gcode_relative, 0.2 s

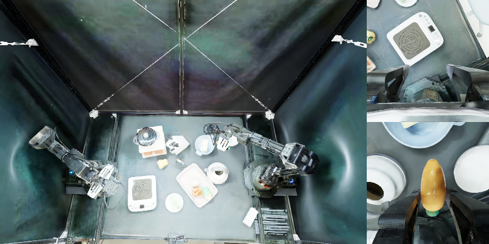R 164 -245 134, -1 0 -100, 87 -50 -1, 33. L -85 315 225, -17 -33 -93, -89 46 0, 63. Camera -241 -15 1249, 44 0 -90, 1 -100 0

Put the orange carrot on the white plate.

T1 G91 G1 X12.0 Y-12.0 Z-2.8 A0.2 B0.3 C-0.2 S26.9
